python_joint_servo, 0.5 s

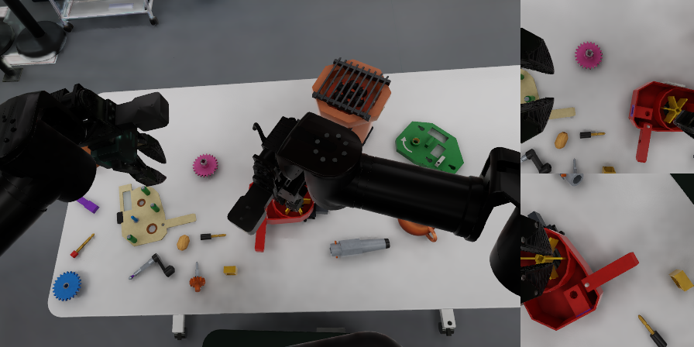R joints -71 -18 87 -89 23 14 83, 445 18 81, 3 -1 -100, 54 84 1, 10. L joints -57 58 -54 -107 -5 49 -82, 485 267 169, 8 -25 -97, -99 -13 -5, 30. Camera 155 -3 854, 42 9 -90, 3 -100 -9
right.servo_j([-1.237, -0.317, 1.525, -1.545, 0.394, 0.248, 1.454])
right.gripper.move(0.010)
left.servo_j([-0.993, 1.005, -0.946, -1.872, -0.087, 0.853, -1.433])
left.gripper.move(0.030)

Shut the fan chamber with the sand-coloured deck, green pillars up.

left.servo_j([-0.987, 1.012, -1.071, -1.864, -0.216, 0.959, -1.446])
left.gripper.move(0.031)
